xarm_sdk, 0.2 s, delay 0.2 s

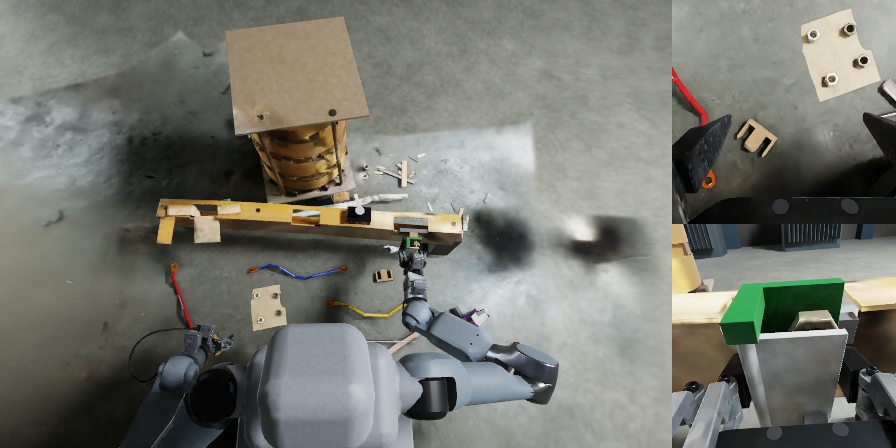R 467 -322 309, 97 -8 -24, -8 -100 0, 54. L 154 378 234, 43 -6 -90, -15 -99 0, 101. Camera 57 -22 1546, 36 -2 -93, -2 -100 1
right.set_servo_cartesian([467.3, -321.5, 309.3, 178.8, -75.9, -3.4])
right.set_gripper_position(452)
left.set_servo_cartesian([154.2, 378.0, 234.0, -179.9, -25.8, -8.8])
left.set_gripper_position(850)

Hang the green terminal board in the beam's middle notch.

right.set_servo_cartesian([464.1, -321.3, 329.3, 178.4, -75.7, -2.9])
right.set_gripper_position(328)
left.set_servo_cartesian([154.4, 378.1, 234.1, -179.9, -25.8, -8.8])
